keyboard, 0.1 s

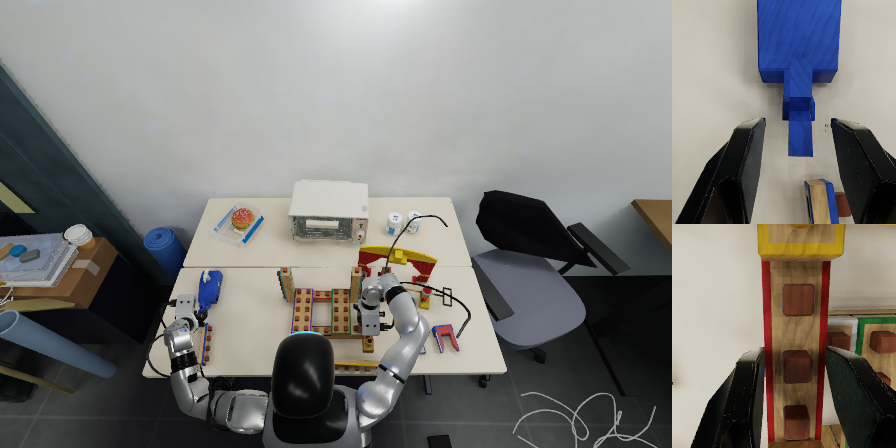R 102 942 362, 0 97 -25, -100 0 1, 31. L -442 971 415, -3 71 70, 100 0 4, 37. Camera 1030, 0 78 63, 100 -1 0

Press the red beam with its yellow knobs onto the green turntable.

R> f2 x14
